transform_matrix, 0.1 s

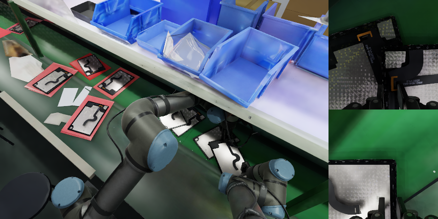R 541 -237 25, 14 18 -97, -64 -73 -23, 18. L 684 -66 29, -12 -13 -98, -64 -75 18, 22. Camera 51 -115 975, 50 37 -78, 59 -80 0
right matrix: 0.751 -0.644 0.145 0.541 -0.660 -0.730 0.177 -0.237 -0.009 -0.229 -0.973 0.025; gripper: 0.018
left matrix: 0.760 -0.639 -0.116 0.684 -0.650 -0.749 -0.132 -0.066 -0.002 0.176 -0.984 0.029; gripper: 0.022

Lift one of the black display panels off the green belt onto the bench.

right matrix: 0.735 -0.659 0.160 0.526 -0.678 -0.714 0.174 -0.231 -0.001 -0.236 -0.972 0.028
left matrix: 0.738 -0.663 -0.126 0.671 -0.675 -0.727 -0.128 -0.073 -0.007 0.180 -0.984 0.028
